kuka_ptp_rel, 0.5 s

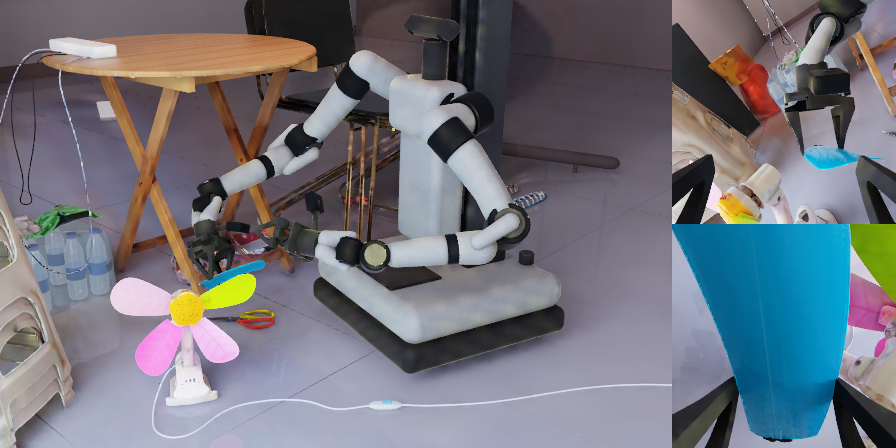R joints -28 25 -24 -66 -27 -40 -66, 567 -89 237, 4 65 -76, 77 47 44, 60. L joints 9 49 -13 -123 5 -20 -31, 487 52 371, 47 -88 -6, -76 -37 -53, 89. Torso joints 49. Base. Camera 1146 1571 1001, -45 -83 -34, -88 48 0

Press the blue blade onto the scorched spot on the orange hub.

R: PTP_REL {A1 -2.37, A2 7.39, A3 -6.91, A4 -5.12, A5 21.66, A6 -0.39, A7 -4.36}
R: GRIP(19.9)
